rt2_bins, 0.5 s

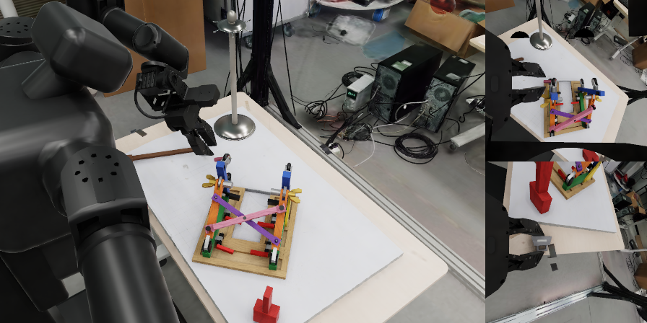R 252 -404 3, 49 18 -85, 0 -98 -21, 43. L 349 118 210, 41 -8 -91, -71 -66 -26, 26. Camera -52 -630 977, 40 59 -70, 83 -56 0

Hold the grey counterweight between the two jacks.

0 128 128 133 128 128 128 255 126 133 126 126 125 130 98
